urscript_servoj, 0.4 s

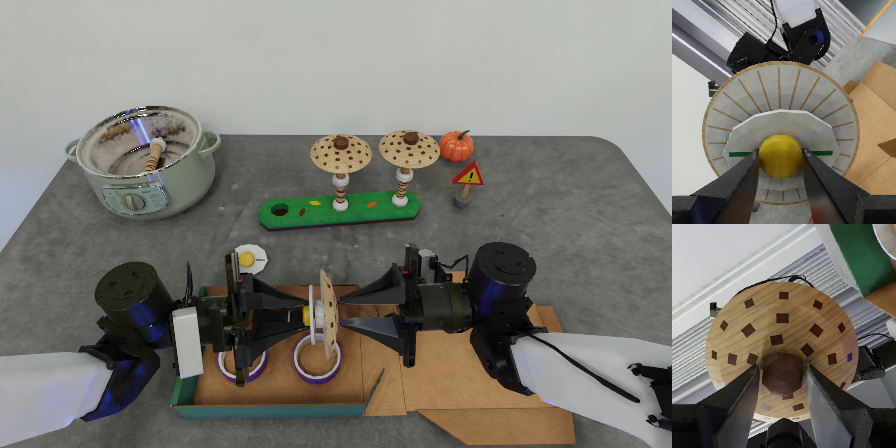R joints 15 101 41 57 -78 119, 297 -50 176, -4 100 -1, -54 -3 -84, 28. L joints -24 99 38 60 63 54, 293 9 176, 7 -100 -1, -62 -4 -78, 26. Camera 73 -34 605, 65 0 -76, 0 -100 0
servoj([0.2639, 1.7582, 0.7141, 1.0025, -1.3540, 2.0686]) # right
rq_move(175) # right
servoj([-0.4102, 1.7339, 0.6600, 1.0519, 1.0945, 0.9472]) # left
rq_move(179) # left

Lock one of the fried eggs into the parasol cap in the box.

servoj([0.2472, 1.7591, 0.7113, 1.0179, -1.3579, 2.0808]) # right
rq_move(122) # right
servoj([-0.3989, 1.7176, 0.6605, 1.0556, 1.1259, 0.9529]) # left
rq_move(255) # left
